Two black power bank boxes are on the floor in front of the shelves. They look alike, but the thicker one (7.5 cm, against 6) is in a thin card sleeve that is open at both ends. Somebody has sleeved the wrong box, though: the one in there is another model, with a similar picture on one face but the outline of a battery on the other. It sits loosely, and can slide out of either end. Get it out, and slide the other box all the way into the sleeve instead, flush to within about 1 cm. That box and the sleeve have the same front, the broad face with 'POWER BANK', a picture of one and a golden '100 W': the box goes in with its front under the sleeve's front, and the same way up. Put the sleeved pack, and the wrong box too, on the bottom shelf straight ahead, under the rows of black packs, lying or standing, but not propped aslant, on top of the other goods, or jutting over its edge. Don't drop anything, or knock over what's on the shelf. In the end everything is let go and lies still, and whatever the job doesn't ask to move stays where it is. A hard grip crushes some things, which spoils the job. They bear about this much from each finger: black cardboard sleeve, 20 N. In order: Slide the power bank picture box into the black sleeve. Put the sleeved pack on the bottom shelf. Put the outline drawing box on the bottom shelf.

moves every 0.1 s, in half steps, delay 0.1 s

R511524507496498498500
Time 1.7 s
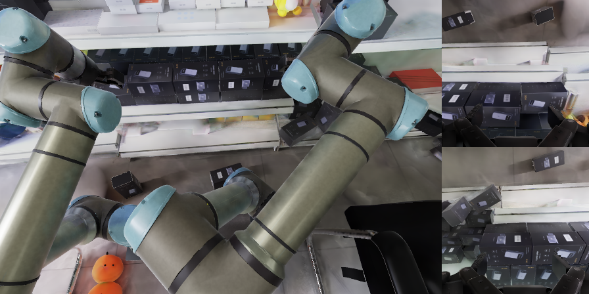C560 R554628386499586550400500497088 L409633378498589546400500495088

R536590520486490498500
R566684531472478497500
R575770524459466496500
R562826495453456497500
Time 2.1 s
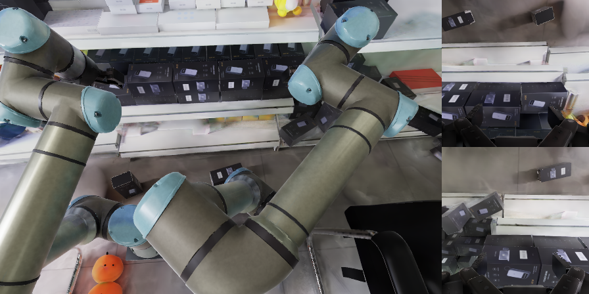C560 R562650390496592540401501488088 L409633378498589546400500495088

R529718485468468500500
R505720455468466502500
R486732427464462504500
R482706432468466504500
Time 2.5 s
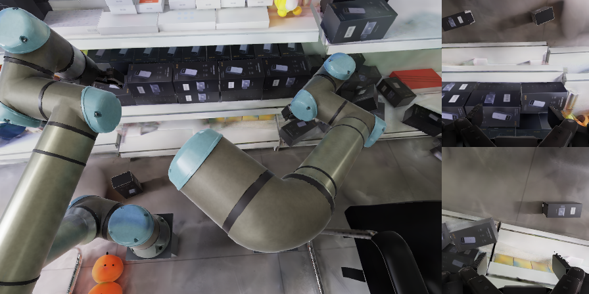C560 R568696385490598516406496466088 L409633378498589546400500495088

R472658425474470505500
R465630421479472506500
R461630416477472509500
R482552462490488503500
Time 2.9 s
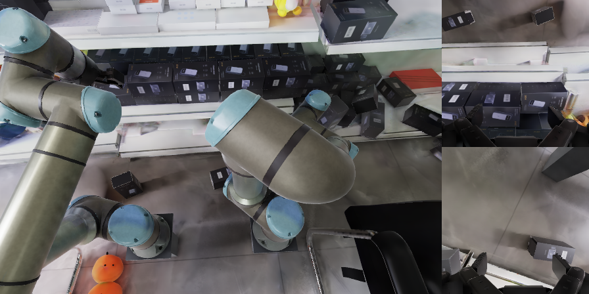C560 R562728370485599496415485449088 L409633378498589546400500495088

R495512490
hold
hold
hold
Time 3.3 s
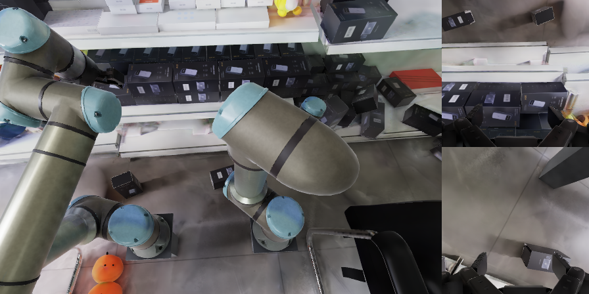C560 R561732367485599493417483447088 L409633378498589546400500495088

R496506502500496500500
R487516513502486500500
R471534525502472498500
R452552537504460498500
R433568546506448495500
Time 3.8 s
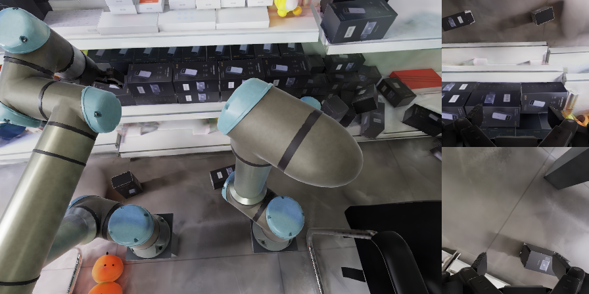C560 R557736371486599492424484437088 L409633378498589546400500495088

R413580548508438495500
R394590540508432495500
R378600527508428495500
R369604514510426495500
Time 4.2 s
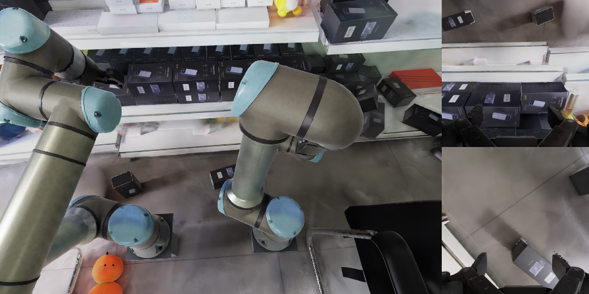C560 R541751379493599493453490412088 L409633378498589546400500495088

R365602497510424495500
R367598480508428497500
R376590467506432497500
R391580460506440497500
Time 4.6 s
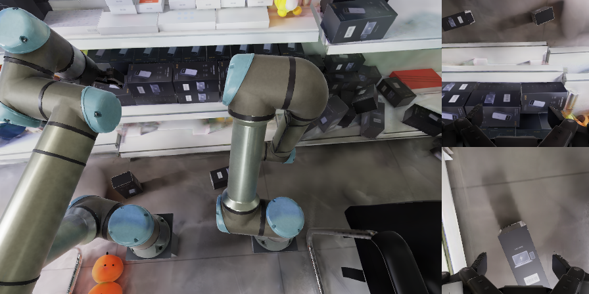C560 R516769378498600496498496400088 L409633378498589546400500495088

R413566457506450497500
R436550463504464500500
R461530474502478500500
R483514488502490500500
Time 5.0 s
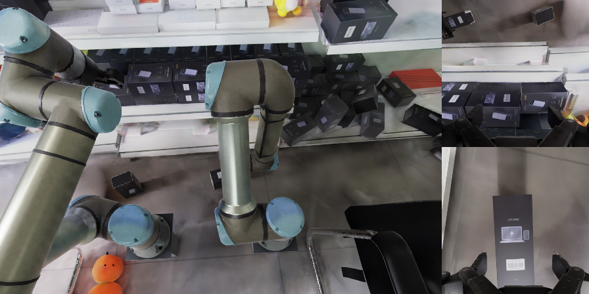C560 R501780371500600500528500404088 L409633378498589546400500495088

R496504496
hold
hold
hold
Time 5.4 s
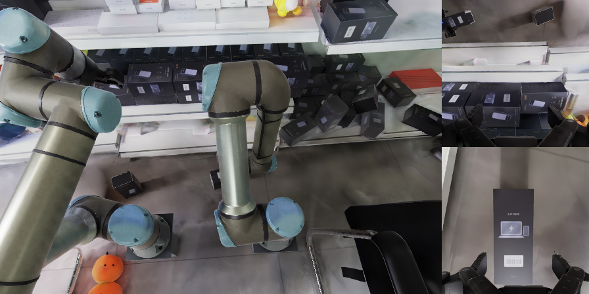C560 R500781370500600501530501405088 L409633378498589546400500495088

L503524510496502502500
L507588531485512510500
L514678553468524520500
L512762551452534525500
L504814520443542528500
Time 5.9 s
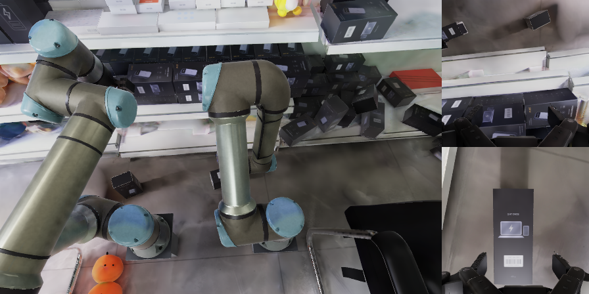C560 R500781370500600500530500405088 L411654384495594535400492505088

L500710498462528518500
L490710465460530517500
L480722432455534515500
L483694435459530513500
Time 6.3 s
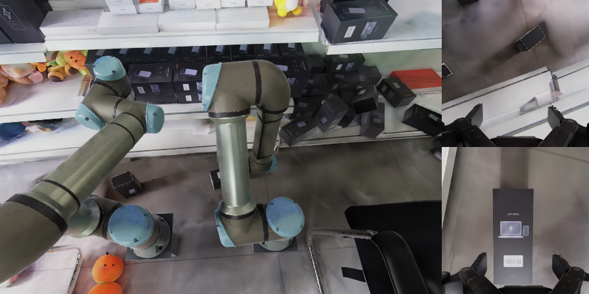C560 R500781370500600500530500405088 L410698382487599509406485529088

L480650426465526508500
L479626422468522505500
L476626414468522505500
L490550461486510502500
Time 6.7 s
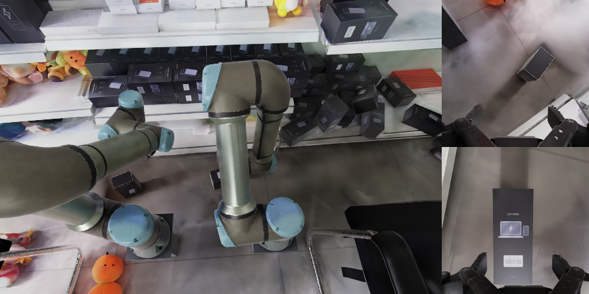C560 R500781370500600500530500405088 L406729367480597487414489549088

L497512490
hold
hold
hold
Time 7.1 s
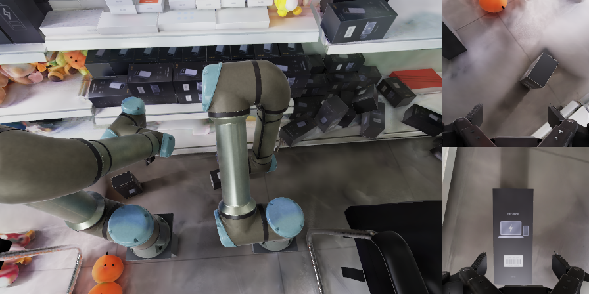C560 R500781370500600500530500405088 L405733364479597484415490552088

L494510501498504502500
L482534504493516509500
L464566506486534516500
L450592503476548521500
L439606497470556523500
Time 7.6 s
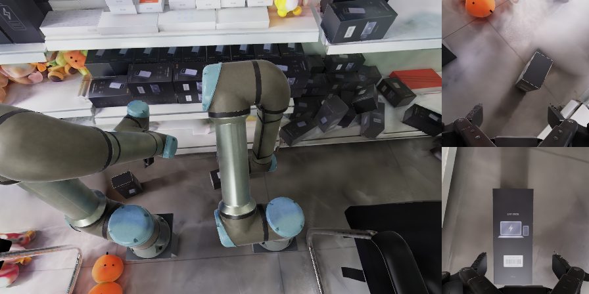C560 R500781370500600500530500405088 L401741365471594482424489563088

L436606489466558524500
L440596484466556522500
L450576481470546517500
L466548486479530510500
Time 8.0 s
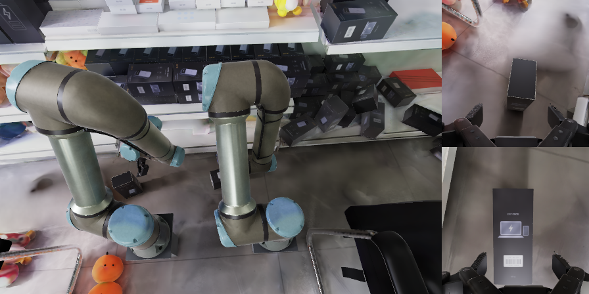C560 R500781370500600500530500405088 L390759363451584477452496588088

L485520494490512505500
L496504500
hold
hold
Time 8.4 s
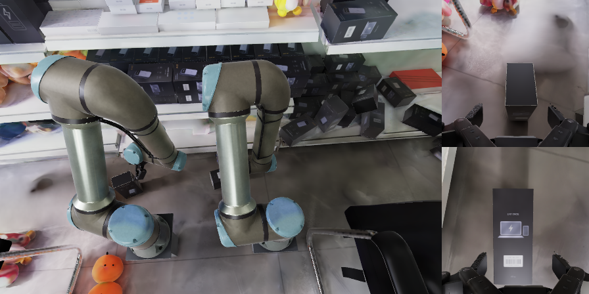C560 R500781370500600500530500405088 L387764362446581476460500592088

hold
R498512502 L492510501
R494522505 L484518500
R493526507 L480520500
R493526507 L480520498
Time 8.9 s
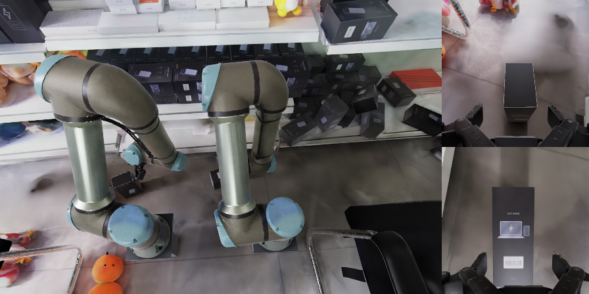C560 R499784370500600500531500405088 L385766362446581476460500592088

R495526507 L478520498
R495530507 L476524499
R495528507 L478524500
R495528507 L480522500500498500500
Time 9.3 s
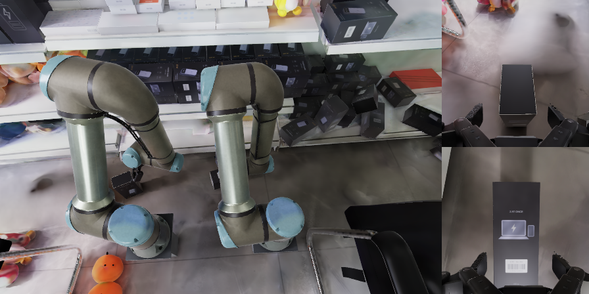C560 R498789371500600500531500405088 L381770362446581476460500592088

R496526504 L481522496
R498528504 L479524494
R498530502 L481526494
R498520504 L485518496
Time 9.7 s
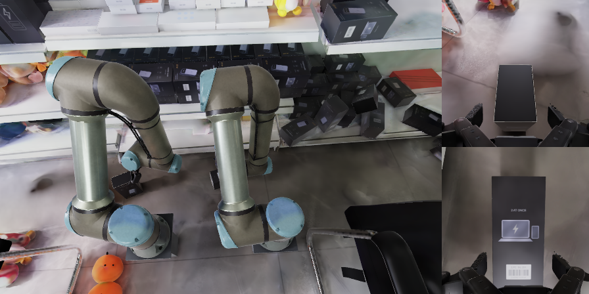C560 R497794372500600500531500405088 L378774361446581476459500591088

R500520502 L487516495
R500520502 L487518495
R500526502 L485522494
R500518502 L490516497
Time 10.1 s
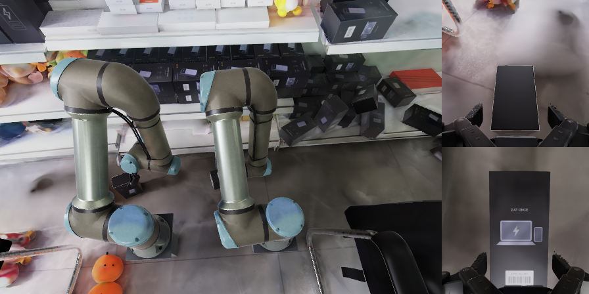C560 R497798372500600500531500405088 L375777360446581476459500591088

R500516502 L489514495
R500516502 L490514497
R500514504 L492512497
R500506504 L496506498
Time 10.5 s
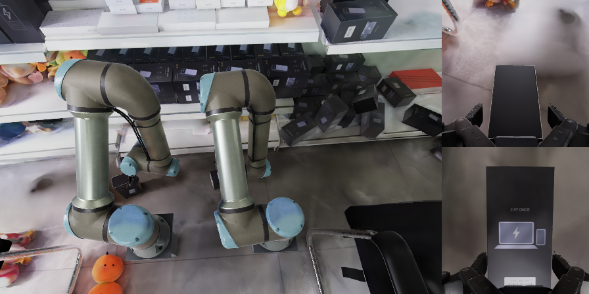C560 R497801372500600500531500405088 L373780359446581476459500591088

hold
hold
hold
R500500502500498500487 L500500500500500500460
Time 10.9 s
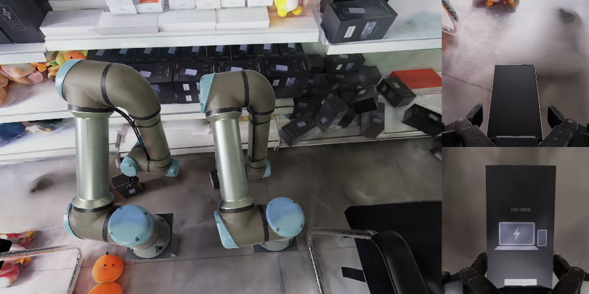C560 R497802372500600500531500405088 L373781359446581476459500591088

R500500502500498500487 L500500500500500500460
R500500500500500500487 L500500500500500500460
R500498500 L500500500500500500474
L502496500500500500486
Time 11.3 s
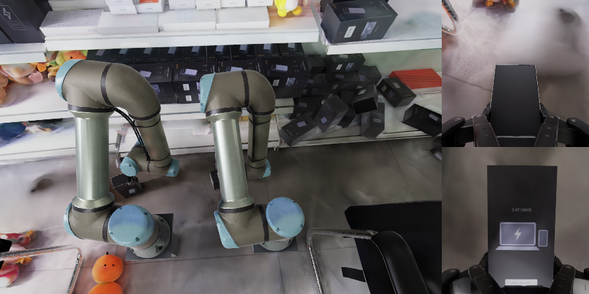C560 R497802372500600500531500405076 L373780359446581476459500591059

L502498502500500500487
L502498500500500500487
L502496500500500500487
hold
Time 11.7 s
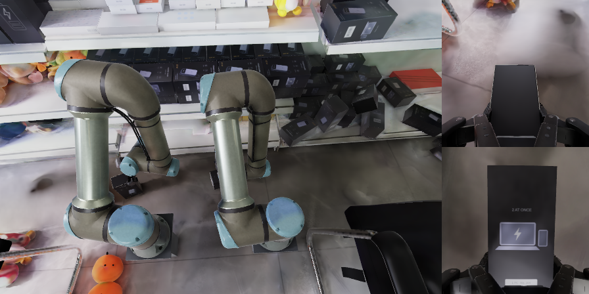C560 R497802372500600500531500405075 L373780359446580476459500591058

L502500504
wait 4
R500490500 L500488502
R500480500 L500476500
R500474502 L500470500
R500476502 L500470498
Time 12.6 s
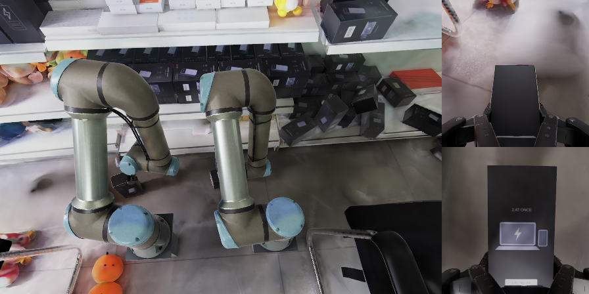C560 R497799372500600500531500405075 L373777359446581476459500591058

R500474500 L500468498
R500476500 L500470498
R500484500 L500482498
R498496500 L500494498
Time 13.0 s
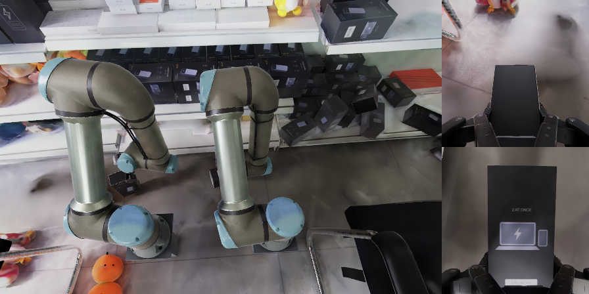C560 R497795372500600500531500405075 L373772359446581476459500591058

hold
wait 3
R496500498500506500500 L498500500500500498490
R492500497500512500500 L496500502502500496490
R481502496500526500500 L492498505503502494490
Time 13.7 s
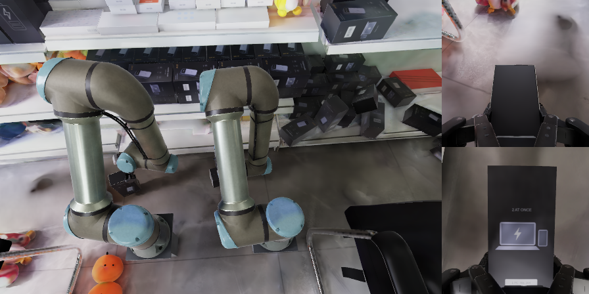C560 R497795372500600500529500404075 L373772359446581476459500591058

R475502497500534500500 L491498507503504492490
R469502495500542500500 L487498507505504487490
R469500493500544500500 L485498510504504485490
R479500496500528500500 L489498507505502489490
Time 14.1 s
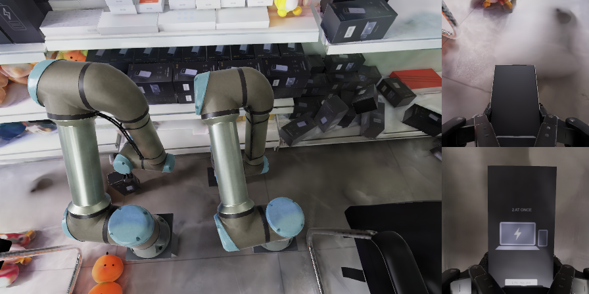C560 R492795371500600500507500400075 L372771360451585479461501592058

R479498496500528500500 L489498507505504489490
R475500497500532500500 L485496510506506485490
R477498496500530500500 L487496507505504487490
R480500498500528500500 L487496507505504487490
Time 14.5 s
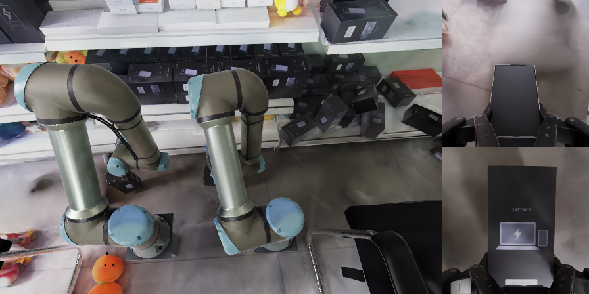C560 R488795370500600500486500401075 L369771362458589483464501593058

R477498496500532500500 L487498509505504487490
R480500498500528500500 L487498509505504489490
R479498496500530500500 L487498509505504487490
R475500497500534500500 L485496512506506485490
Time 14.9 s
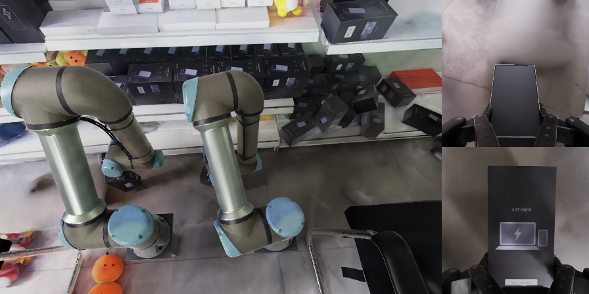C560 R484795369500600500469500405075 L367770363464592486466501594058

R477500496500528500500 L485496510505504487490
R478500498502528500500 L487496509505504489490
R475498497502532500500 L485498510505504487490
R480498498500530500500 L487498507505504487490
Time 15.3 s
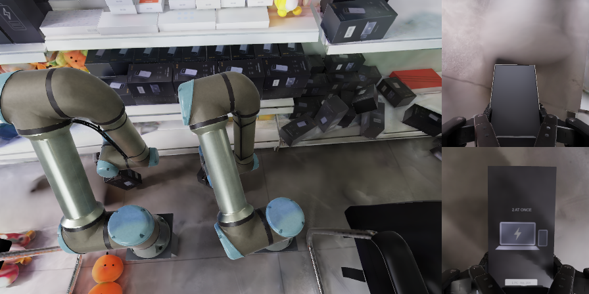C560 R480795368500600500451500413075 L365770364471595490469501595058

R479500496500528500500 L487496509505504487490
R475500497500534500500 L485496512504504485490
R477500496500528500500 L485496510505504487490
R481500496500528500500 L487498507505504487490
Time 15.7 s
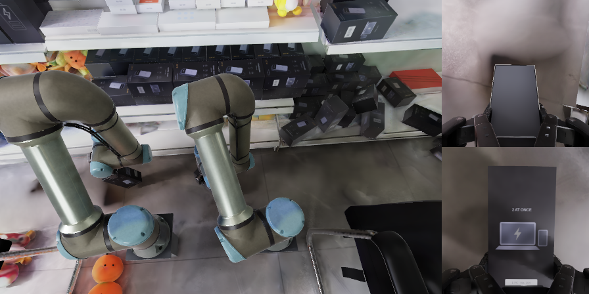C560 R476795367500600500434500425075 L362769366480598493472501596058

R475498497500532500500 L485496508504506485490
R478498498500530500500 L485496510503504488490
R478500498500528500500 L487496509503504488490
R475500497500532500500 L485496510504504485490
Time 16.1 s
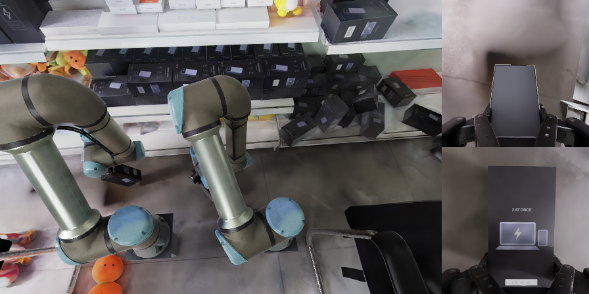C560 R472795367500600500421500438075 L360769367488599496475501597058

R479500496500528500500 L487496507505504487490
R479500496500530500500 L487496507503504488490
R475498497502534500500 L485496510503506488490
R477498496502528500500 L485496510503504488490
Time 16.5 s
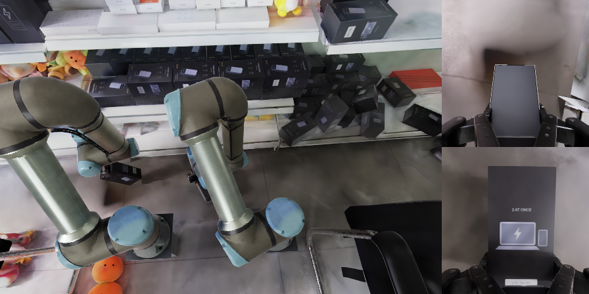C560 R468796366500600500411500454075 L358768369496600498477501597058

R479498496500528500500 L487498507503504488490
R475500497500532500500 L487498507502504486490
R478500498500530500500 L487498506503504488490
R478500498500528500500 L487500506503504488490
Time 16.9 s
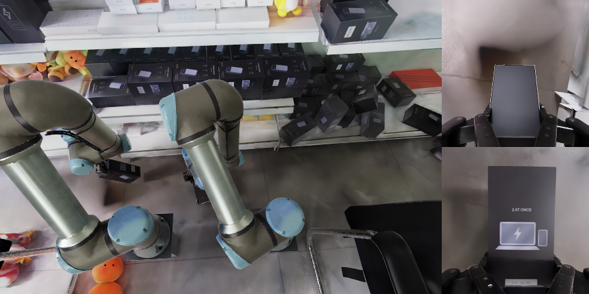C560 R464796365500600500404500473075 L355767370505600500480501598058

R477500496500534500500 L487502506504504485490
R477500496500528500500 L487502506503504488490
R480498498500528500500 L490506503502504486490
R476498499500532500500 L490508503502506484490
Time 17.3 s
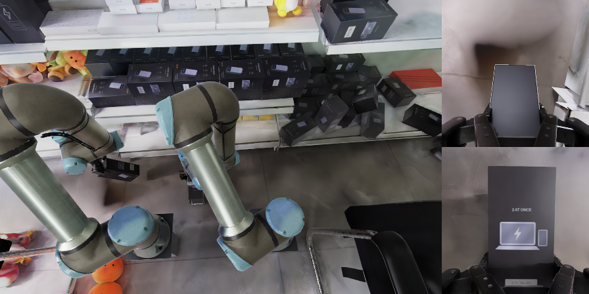C560 R460796364500600500400500491075 L353767371513599502483500599057

R478498500500528500500 L492508503503504488490
R478500498500528500500 L494512499501504488490
R476500499500534500500 L496518496500504486490
R478500498502530500500 L494514497500504486490
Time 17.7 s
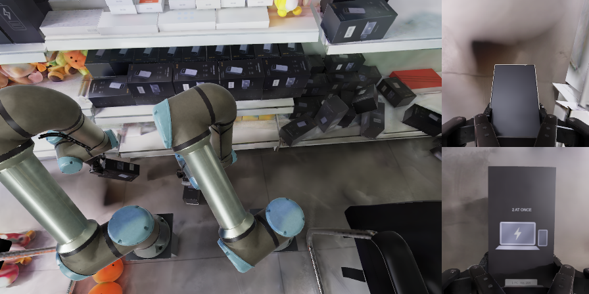C560 R456796364500600499401500510075 L352769372521598502486501599057

R478500498502528500500 L498518496500504486490
R476500499500532500500 L497522494500506484490
R480500498500528500500 L497520494501504488490
R479502496500530500500 L497520494501504488490
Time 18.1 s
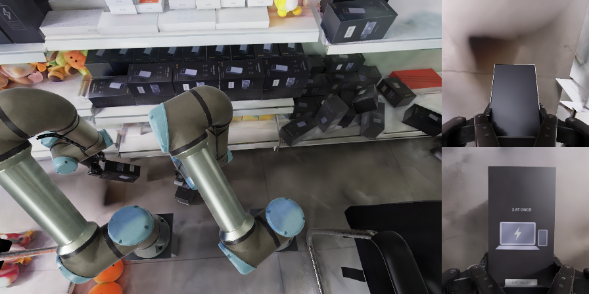C560 R452796364500600500405500531075 L352772371531595502489501599057

R475502497500534500500 L499524494500504484490
R479502496500530500500 L497522494500504486490
R480502498500528500500 L499520494500504486490
R477502496500532500500 L499524492500504486490
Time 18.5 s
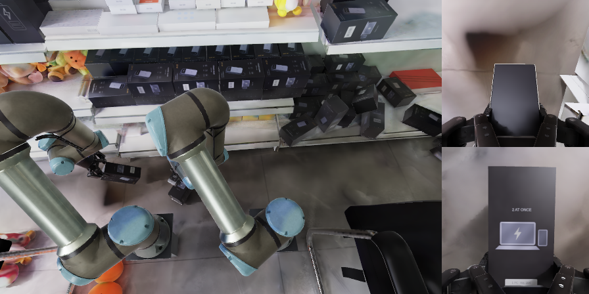C560 R448796364500600500412500548075 L351775370539592501492502600057

R480502498500528500500 L497520494500504486490
R479502496498528500500 L497520494500504486490
R475502497500532500500 L497522494502506484490
R477502496500528500500 L499522494501504488490
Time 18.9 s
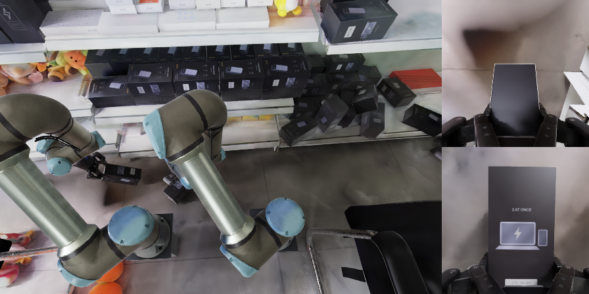C560 R444796363500600500423500563075 L351779369547588501495502600057

R481502496500528500500 L499522494501504488490
R477502496498534500500 L499524494500504484490
R479502496500530500500 L497520494500504486490
R479502496500528500500 L499520494500504486490
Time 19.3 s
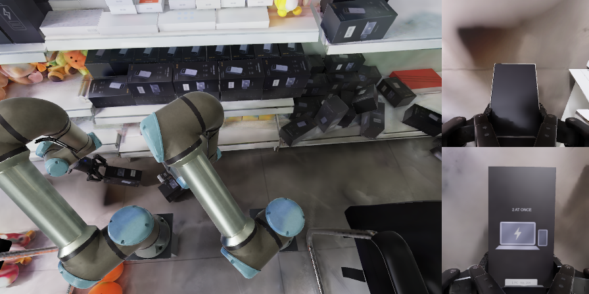C560 R440796363500600500438500578075 L351783368555584500498502600057

R477502496500532500500 L499524492500504486490
R480502498500528500500 L497522494500504486490
R479502496500528500500 L497520492500504486490
R477502496500534500500 L497522494500506484490
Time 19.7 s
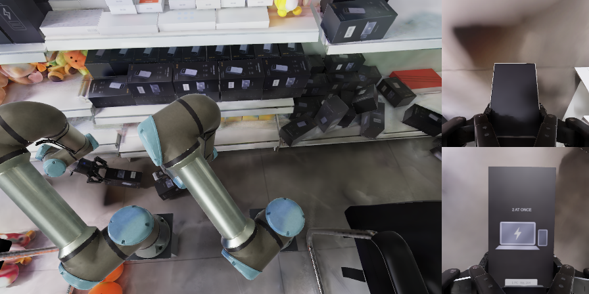C560 R436796362500600500452500588075 L351786368562579498500502600057

R479502496500530500500 L499522494501504488490
R482502498500528500500 L499520494501504488490
R479502496500528500500 L501520494501502488490
R478502498500528500500 L499520494501502488490
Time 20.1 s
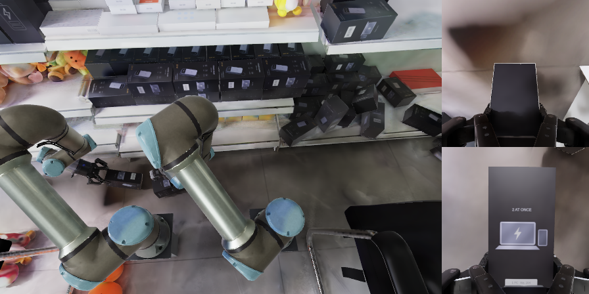C560 R432796362500600500470499595075 L351790367568574497504501600057

R481502496498526498500 L502516496501502492490
R482502498498526498500 L502514496501502492490
R479502496500528500500 L504516496501502492490
R488502497500518500500 L504512496
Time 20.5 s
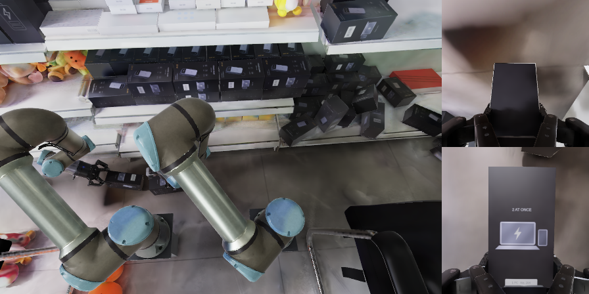C560 R428796362500600500488500599075 L351792366572569496505500600057

R490504497500516500500 L504512498
R490506499500516500500 L504512498500502498490
R486508498500518500500 L504514498
R488506499500514500500 L506510497500502496490
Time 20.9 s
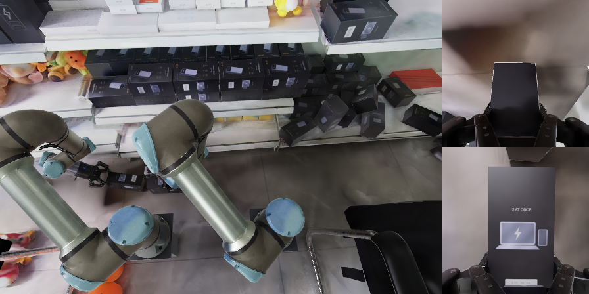C560 R426797361500600500499500600075 L351794366573568496506500600057

R494508499500508500500 L506508497
R498510498 L506506499
R500512498500502500500 L504506500
R498510498 L504506500
